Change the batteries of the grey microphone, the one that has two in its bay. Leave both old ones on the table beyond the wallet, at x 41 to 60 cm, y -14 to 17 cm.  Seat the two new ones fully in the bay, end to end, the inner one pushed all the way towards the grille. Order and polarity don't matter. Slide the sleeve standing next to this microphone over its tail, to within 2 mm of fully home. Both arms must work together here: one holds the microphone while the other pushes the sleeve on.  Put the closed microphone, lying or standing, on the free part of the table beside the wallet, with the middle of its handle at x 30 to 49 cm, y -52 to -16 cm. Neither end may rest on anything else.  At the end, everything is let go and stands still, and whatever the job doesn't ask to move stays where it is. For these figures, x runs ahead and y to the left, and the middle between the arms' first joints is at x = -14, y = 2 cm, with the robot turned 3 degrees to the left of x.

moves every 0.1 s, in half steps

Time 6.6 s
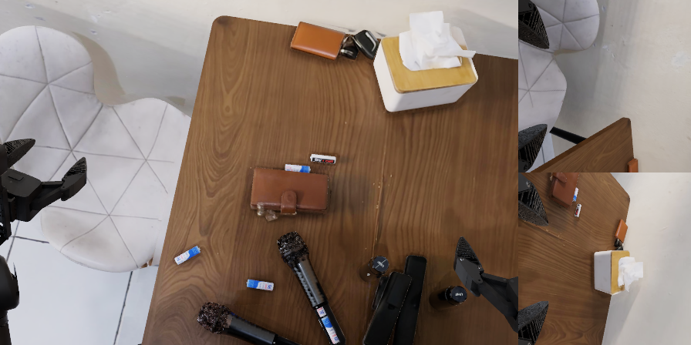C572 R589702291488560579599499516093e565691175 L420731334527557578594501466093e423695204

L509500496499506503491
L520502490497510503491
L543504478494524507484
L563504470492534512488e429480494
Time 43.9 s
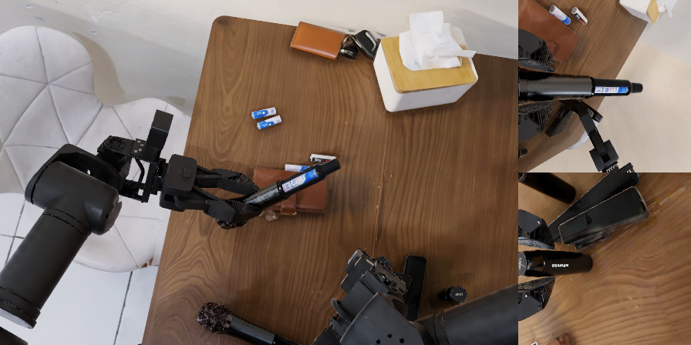C572 R557744282526591533421501561037e599629256 L507734308596522482495453412038e419684245

R500470500
R500432511500500506490
R500402517498500512490
R503388540497504520490
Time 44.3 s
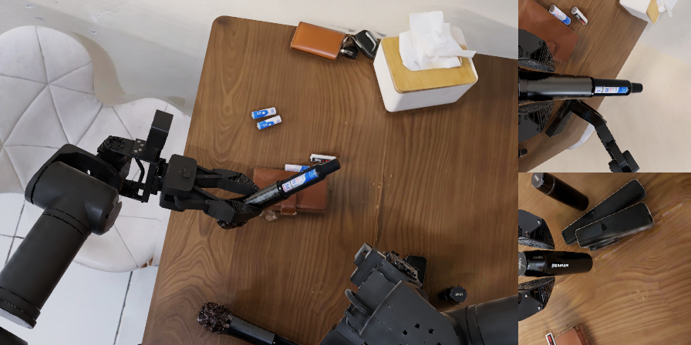C572 R558730282521593530420498561037e606619248 L507734308596522482495453412038e419684245

R503388557497504529490
R506398573499506535490
R509410581499508539490
R511424586496510543490
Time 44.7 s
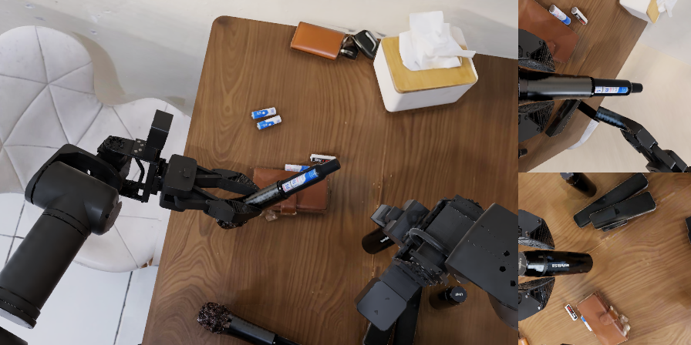C572 R557713293495597523425481563037e619611230 L507734308596522482495453412038e419684245

R513430592495510545490
R512440594492510551490
R513448596490512551490
R510464584490510545490e484520541
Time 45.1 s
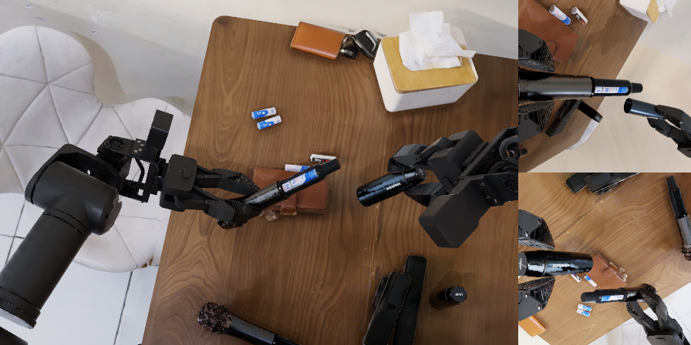C572 R558701310461591517439461569037e619611229 L507734308596522482495453412038e419684245

R504478574492508540490e479530549
R496492553493506531490
R494500539494506524490
R486506523496504517490
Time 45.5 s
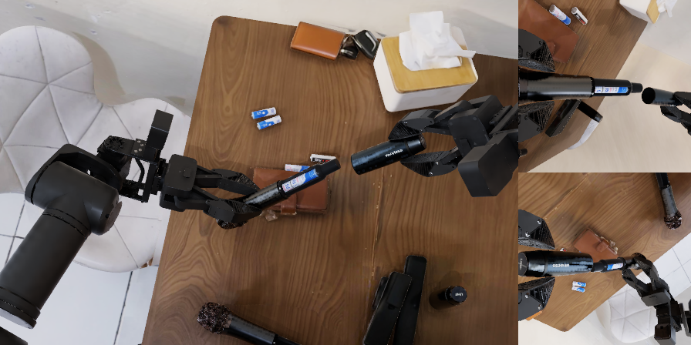C572 R556698320443581515451452573037e615616237 L507734308596522482495453412038e419684245

R484512515496502512490
R481508506499500507490
R488508503
R491502499
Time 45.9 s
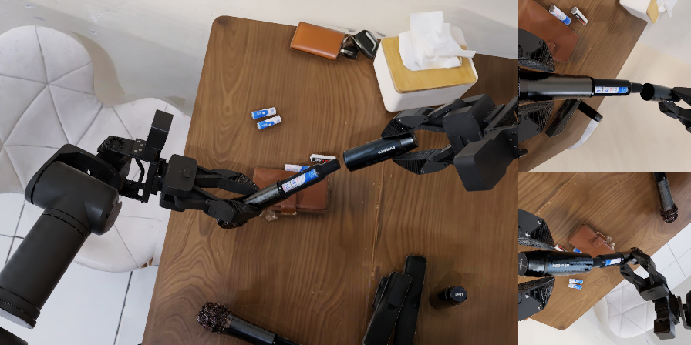C572 R554700321440579514453451574037e614617240 L507734308596522482495453412038e419684245

R496500500
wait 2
R495506504
R491512506500498500490
R487516501
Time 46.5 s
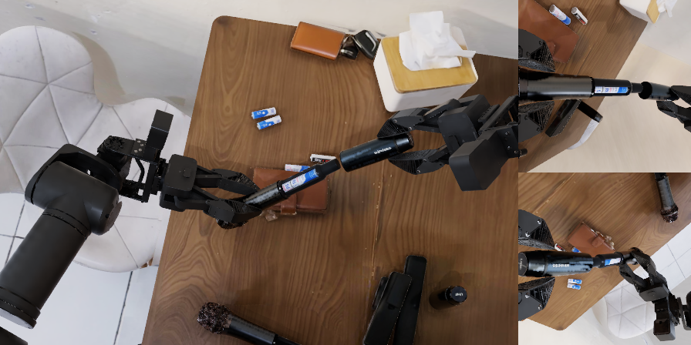C572 R553702321440579514453451574037e613618241 L507734308596522482495453412038e419684245

R481514497
R478514494
R477516492
R479516491
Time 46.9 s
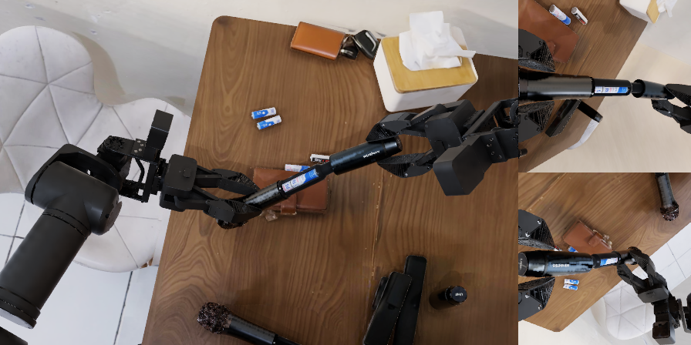C572 R549704321440579514453451573037e613618242 L507734308596522482495453412038e419684245

R478516489
R479514491
R482514492
R485510495
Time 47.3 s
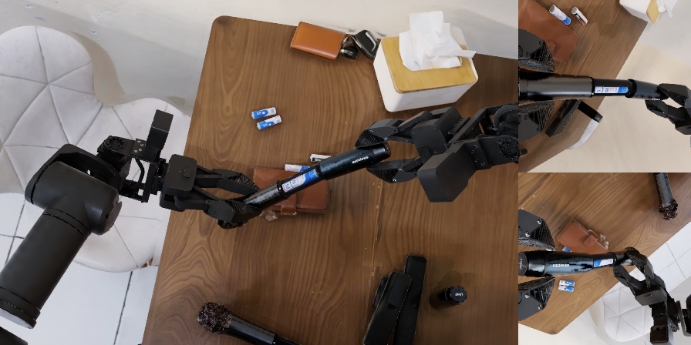C572 R545707319440579514453451573037e612619242 L507734308596522482495453412038e419684245

R487508494
R491506495
R494506496
R494506500
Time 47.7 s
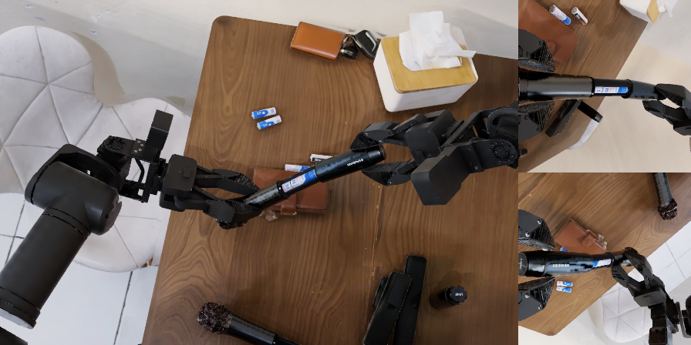C572 R543708319440579514453451573037e612619242 L507734308596522482495453412038e419684245

R493504503
R493504505
R494504507
R491506504500498500490
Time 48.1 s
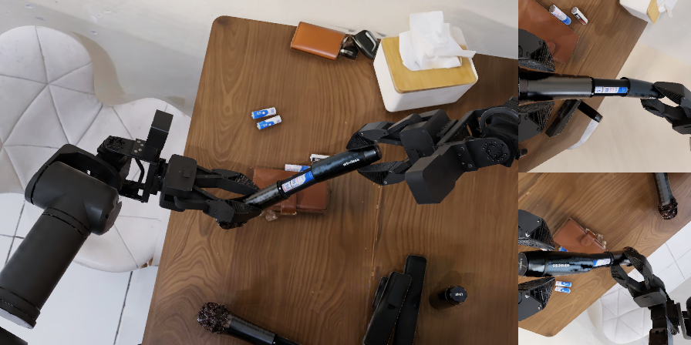C572 R542709319440579513452451573037e611620244 L507734308596522482495453412038e419684245

R488506498
R481510497497496499490
R477514496495494498490
R473518496495492498490e482518520
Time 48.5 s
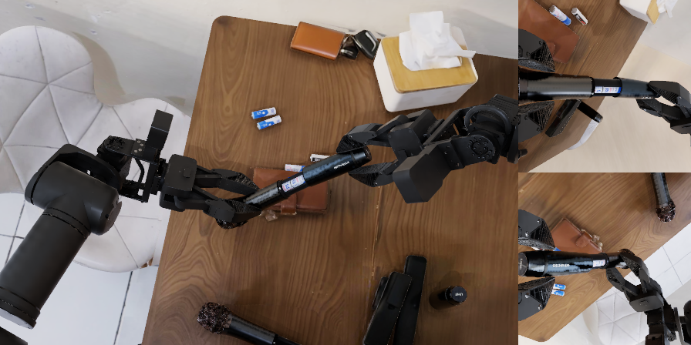C572 R538712319441580510449454572037e609621247 L507734308596522482495453412038e419684245

R472520494495492498490e482522520
R469520493496492500490
R469520493496494500490
R474520493
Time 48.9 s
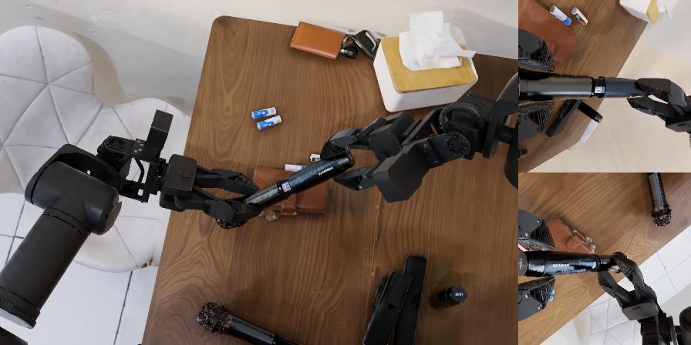C572 R532716317441581505445456571037e605624250 L507734308596522482495453412038e419684245

R475518493
R478514494
R482512492
R487508494
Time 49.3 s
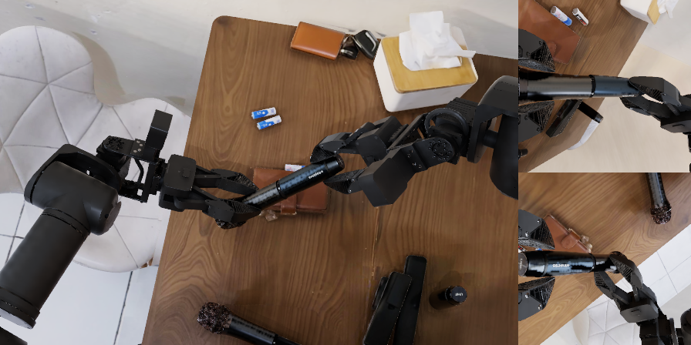C572 R529718317441581505446456572037e604624251 L507734308596523482495452412038e419684245

R487508494
R492504497
R494502496
R494500496
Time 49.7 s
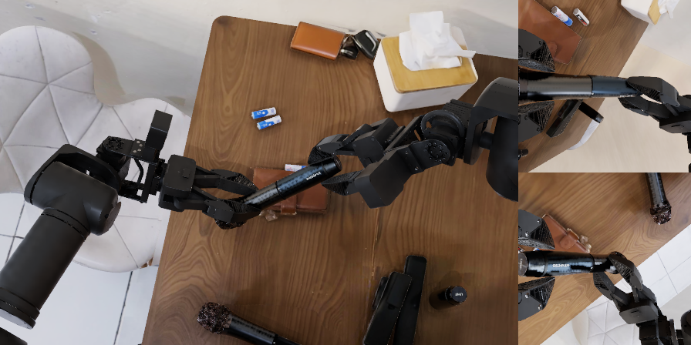C572 R528719316442581505446457572037e604625252 L507734308596523482495452412038e419684245

R494500496
R494500496
R494500496
R494500496
R494500496
R494500496
R494500496
R494500496
R494500496
R494500496
R494500496501498502518
R494500496501498502518
R494500496498500501516
R499500498500500500507 L487514501
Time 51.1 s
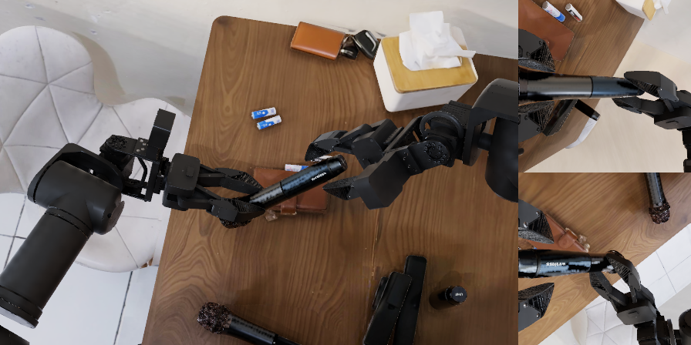C572 R527719316441581505446456571053e604625252 L509732308596521482493453412038e419684245

R499500498 L487514501
L492510501
L494508500
L496508500
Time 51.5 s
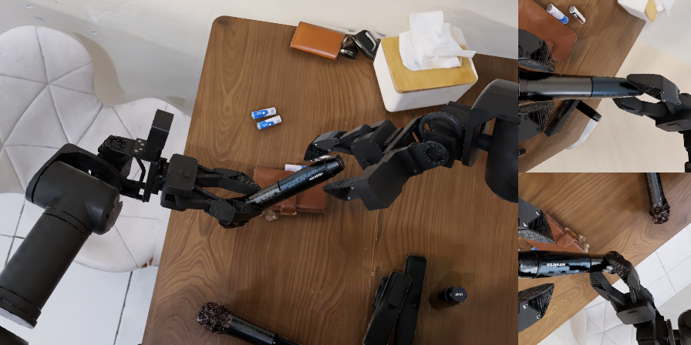C572 R527719316441581505445456571053e604625251 L508733308596522482494453412038e419684245

R511490500 L496506500
R519478499 L496506500
R545454495 L496506500
R564436487 L496508500
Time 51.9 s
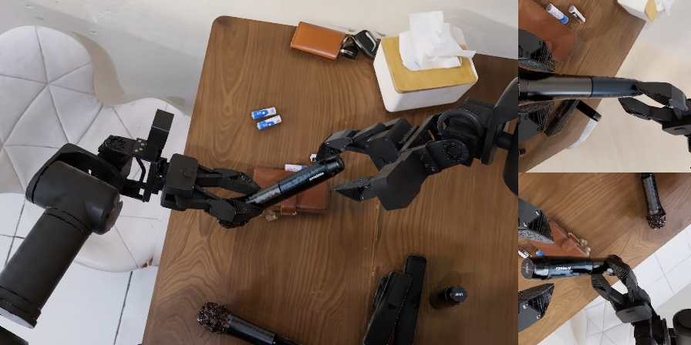C572 R534713314441581504445456571053e608622247 L508733308596522482494453412038e419684245

R587430485 L494508500
R595432475 L496506500
R594446475e542498438 L508506499498494501490
R582456478e533506443 L521506498499488503490
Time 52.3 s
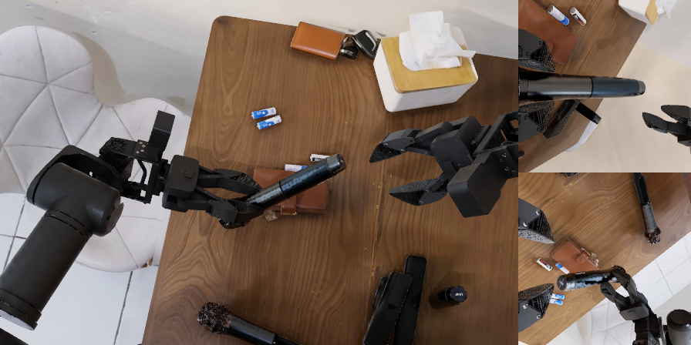C572 R552701309441581504445456571053e616619236 L509734308596523485497452412038e419685243

R562468482 L552504496500476504490
R550476486 L577502497498466505490
R535484490 L595500490496464510490
R526488496 L600502492493464516490
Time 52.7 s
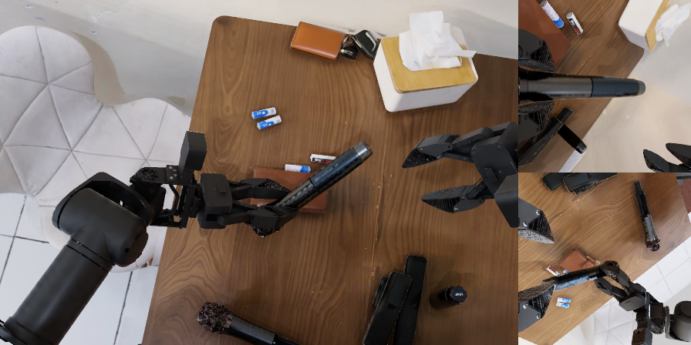C572 R561697305441581504445456571053e620619230 L525736308595531508523452416038e423690233

R517492495 L599498495490468519490
R516492496 L592502498487470522490
R508494499 L584502501486472525490e570504502
R503498501 L580504500486474525490e576496512
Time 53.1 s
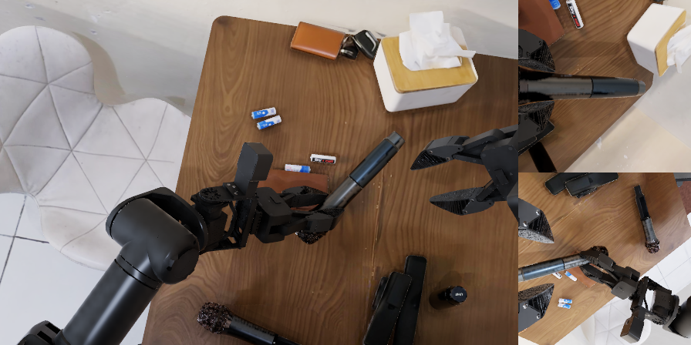C572 R564696305441581505445456571053e620619228 L542739309583550525551451429038e436693230

L569508500488480524490
L565508500487482520490
L556518501485482521490
L545528505486484525490
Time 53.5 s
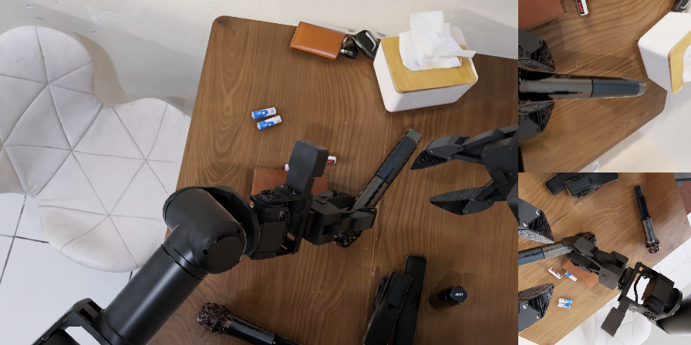C572 R564696305441581505445456571053e620619228 L555741309570565530568453444038e447688239

L540542503486488525490
L535554506489490526490e522436597
L515558505495494519490
L497558508502498514490
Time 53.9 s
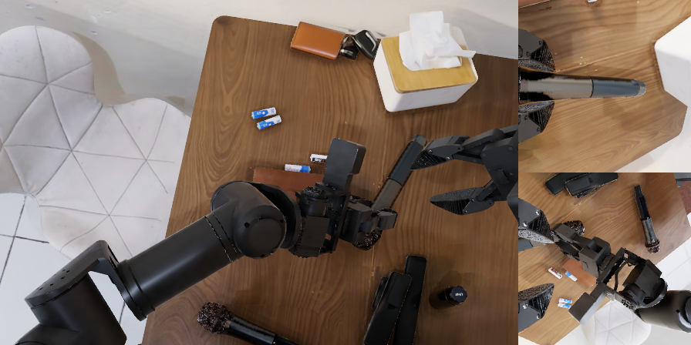C572 R564696305441581505445456571053e620619228 L562749309560575529577457453038e451679253

L492548501501500508490
L491534504502502506490
L493524503
L493518505
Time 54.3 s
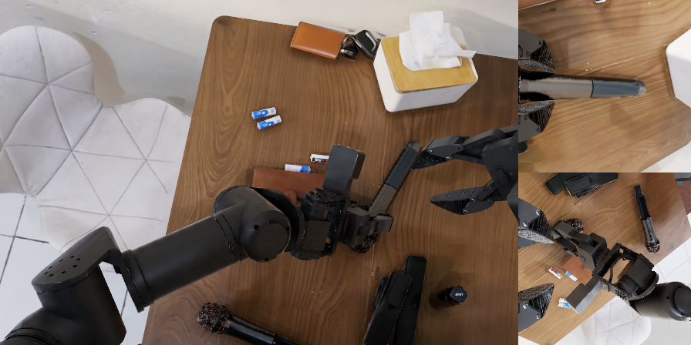C572 R564695305441581505445456571053e620619228 L562755309558576529578459453038e452676256

L495510504
L495506504
L494506502
L494506502
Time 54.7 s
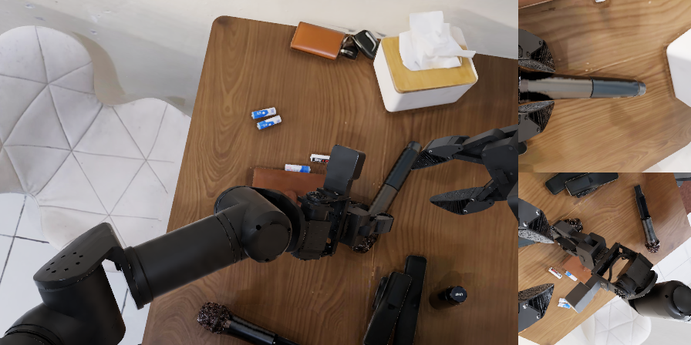C572 R564695305441581505445456571053e620619228 L562756309558576529578459452038e453675257

L494504502
L493504503
L493506503
L494506502
L494504502
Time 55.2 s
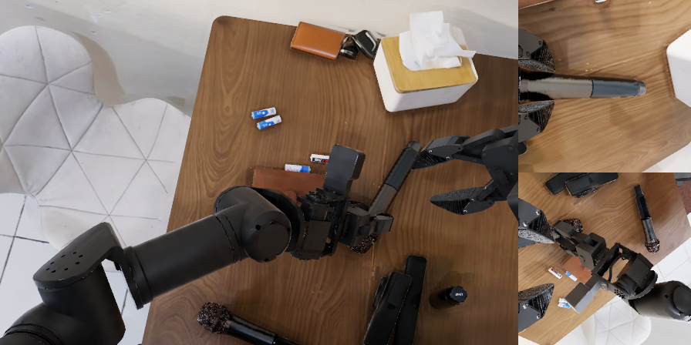C572 R564695305441581505445456571053e620619228 L562756309558576529578459452038e453675257

L494504502
L494504502
L494504502
L494504502
L494504502501500502519
L494504502501500502519
L496504501500500500517
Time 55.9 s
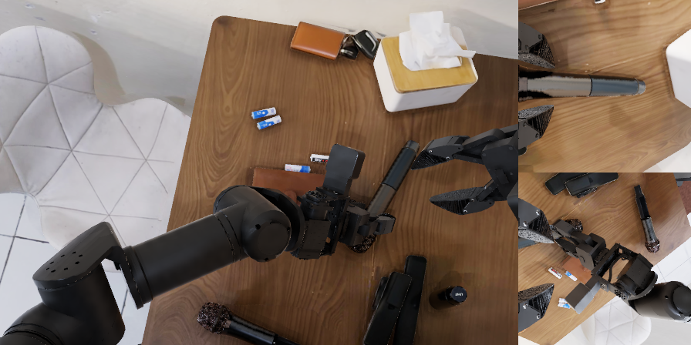C572 R564695305441581505445456571053e620619228 L562756309558576529578459452051e452675257

L496504500500500500508
L496504500
L497504499
L497506499
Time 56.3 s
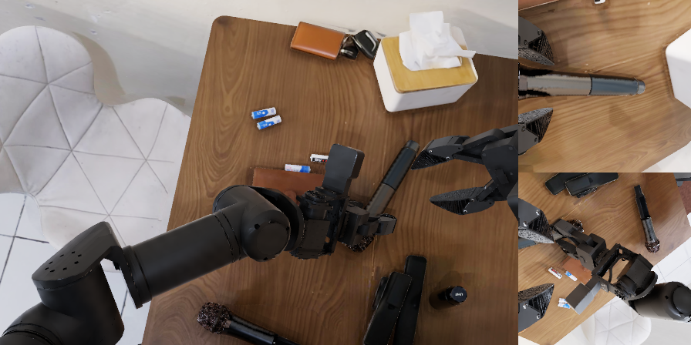C572 R564695305441581505445456571053e620619228 L561755310558576529578459452056e452675258

L497506499
L494492496
L491478495
L482444492
L475418491
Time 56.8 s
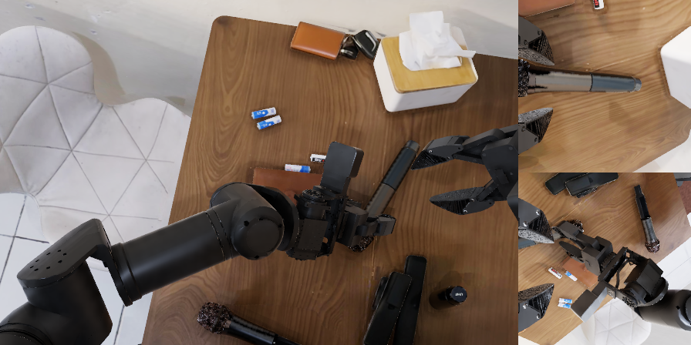C572 R564695305441581505445456571053e620619228 L559748308557577529578460452056e447675258

L475408491
L475412491
L479430491
L483446494
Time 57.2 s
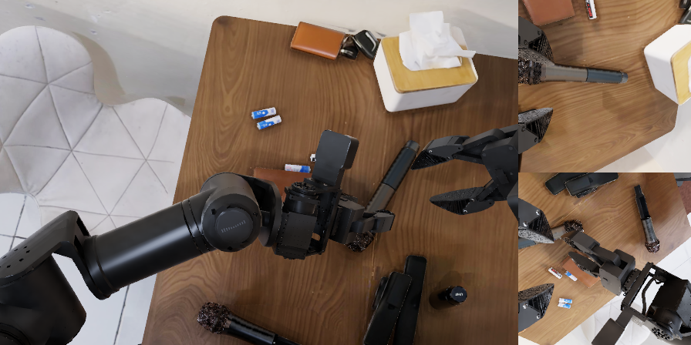C572 R564695305441581505445456571053e620619228 L555731305558576529578459452056e439675260

L486464497e479488513
L488474498e482486514
L489486500
L493492499
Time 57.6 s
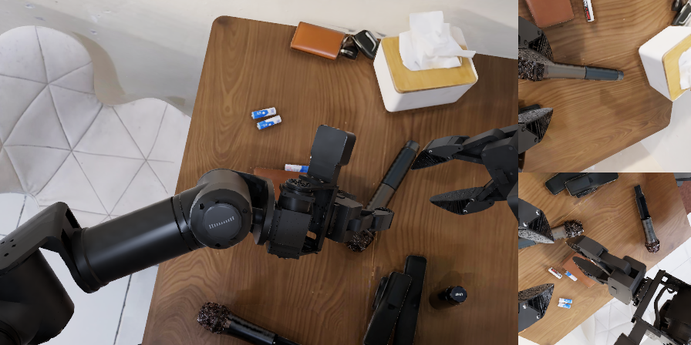C572 R564695305441581505445456571053e620619228 L553726305558576529578459452056e436673262

L496498500
hold
L496502501
L496502501
L496502501
L496502501
L498502501
hold
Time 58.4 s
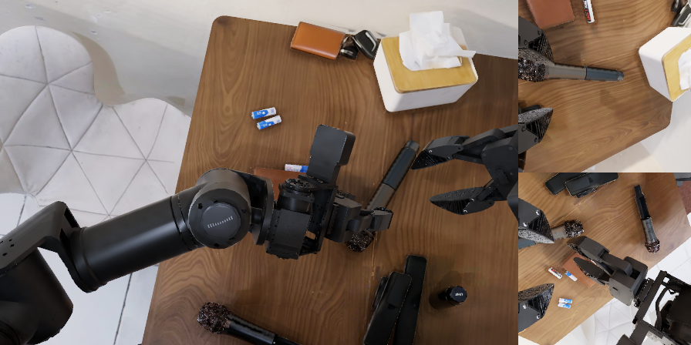C572 R564695305441581505445456571053e620619228 L553726305558576529578459452056e436673262

hold
hold
hold
hold
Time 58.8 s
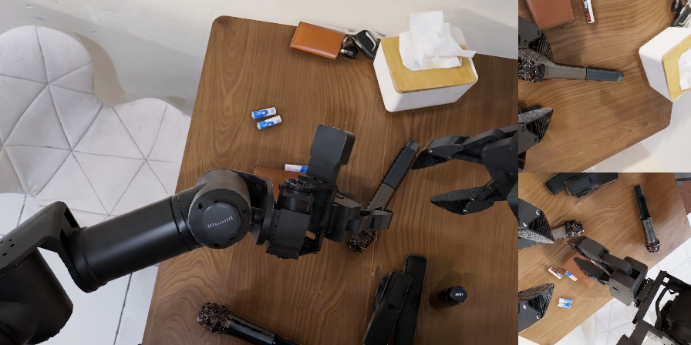C572 R564695305441581505445456571053e620619228 L553726305558576529578459452056e436673262

hold
hold
hold
hold
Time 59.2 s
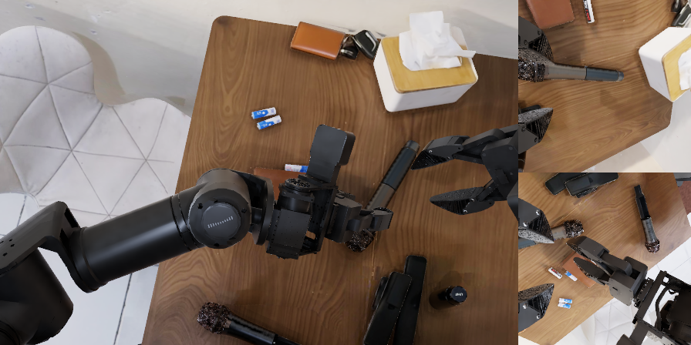C572 R564695305441581505445456571053e620619228 L553726305558576529578459452056e436673262

hold
hold
hold
hold
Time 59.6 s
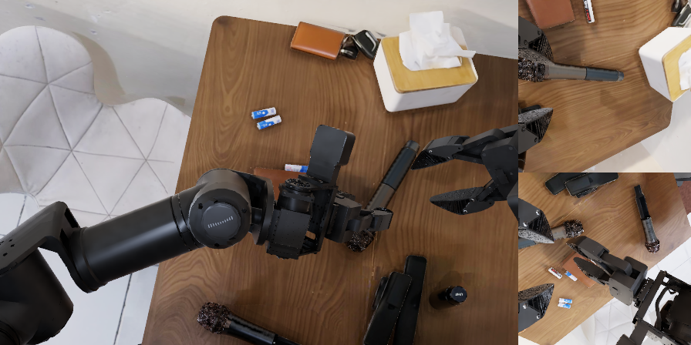C572 R564695305441581505445456571053e620619228 L553726305558576529578459452056e436673262

done
